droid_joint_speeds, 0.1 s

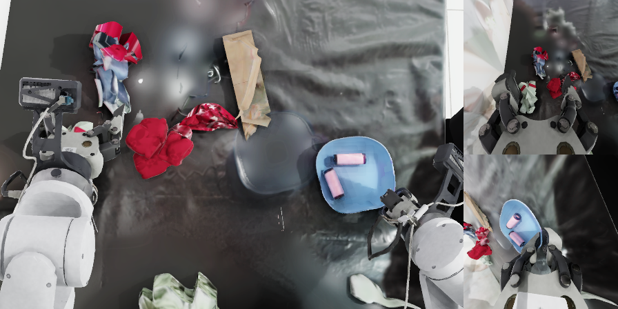R joints -84 -59 80 -104 -24 43 46, 431 -253 24, 52 20 -83, -47 -74 -47, 3. L joints 81 -87 -80 -123 93 11 -65, 490 202 219, 84 2 -55, 2 -100 0, 83. Camera 224 -12 1129, 23 1 -97, 6 -100 0

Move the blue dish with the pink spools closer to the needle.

[0.00, 0.02, 0.00, 0.00, 0.00, -0.03, 0.02, 0.80, 0.00, 0.00, 0.00, 0.00, 0.00, 0.00, 0.00, 0.30]
